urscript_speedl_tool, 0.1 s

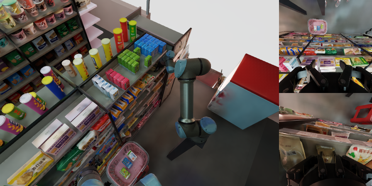R 174 1204 1046, -36 91 20, -48 0 -88, 39. L -240 741 55, -38 88 29, -61 0 -79, 88. Camera 1055, 0 85 53, 100 0 0

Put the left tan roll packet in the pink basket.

speedl(in_tool([-0.002, -0.006, -0.019, 0.00, 0.00, 0.00]), a=5) # right
rq_move(211) # right
speedl(in_tool([0.000, 0.000, 0.000, 0.00, 0.00, 0.00]), a=5) # left
rq_move(0) # left
